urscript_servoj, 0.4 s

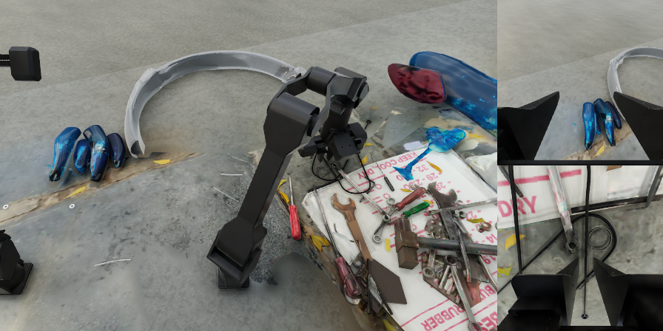R joints -38 125 92 -59 0 126, 315 -481 5, -2 1 -100, -27 96 2, 21. L joints 0 71 74 -45 0 1, 353 229 268, 74 0 -67, -1 -100 -1, 86. Camera -243 -249 674, 62 -3 -78, -3 -100 1
servoj([-0.6698, 2.1772, 1.6087, -1.0311, 0.0031, 2.1904]) # right
rq_move(193) # right
servoj([-0.0034, 1.2431, 1.2882, -0.7862, -0.0033, 0.0134]) # left
rq_move(0) # left

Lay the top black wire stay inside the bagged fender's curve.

servoj([-0.6690, 2.1910, 1.5922, -1.0061, 0.0022, 2.1901]) # right
